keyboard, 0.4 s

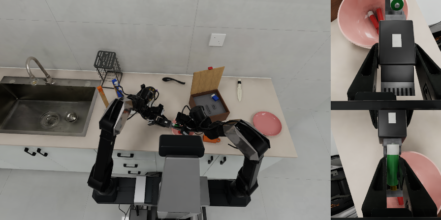R 79 895 460, -68 65 35, 37 -11 92, 13. L 6 913 490, 78 58 -22, -34 10 -93, 37. Camera 1051, 1 85 53, 100 -2 0

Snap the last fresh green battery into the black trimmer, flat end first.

R> a1 f5 x13 L> x37
